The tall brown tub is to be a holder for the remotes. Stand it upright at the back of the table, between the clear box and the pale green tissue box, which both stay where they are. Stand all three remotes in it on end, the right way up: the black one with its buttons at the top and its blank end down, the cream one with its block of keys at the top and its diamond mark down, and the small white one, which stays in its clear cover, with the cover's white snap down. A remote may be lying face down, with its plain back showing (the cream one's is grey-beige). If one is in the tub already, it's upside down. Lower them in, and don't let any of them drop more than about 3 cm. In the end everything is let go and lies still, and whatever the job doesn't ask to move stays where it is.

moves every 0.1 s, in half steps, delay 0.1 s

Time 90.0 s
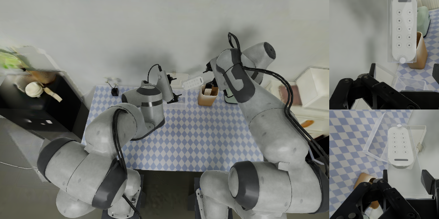C561 R555691401457585531463452580056e568619262 L520706397572543555532549419087e451619268

R533504513507470478490 L474482405488490497500
R531514519509464472490 L476486407486490495500
R533520522511460467490 L480490421486490495500
R531522529512458465490 L485494433488492497500
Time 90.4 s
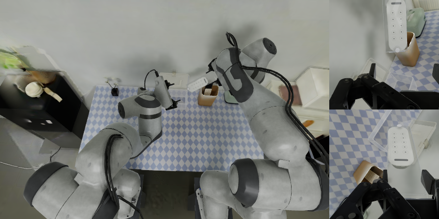C561 R561693402465589528445456571056e568619264 L517702384569545557538545419087e448622252

R532520535514456465490 L488498455492496496500
R532520539516456463490 L491502470494498498500
R534518542518456463490 L493508480494500498500
R534518542518456463490 L495510486492500498500
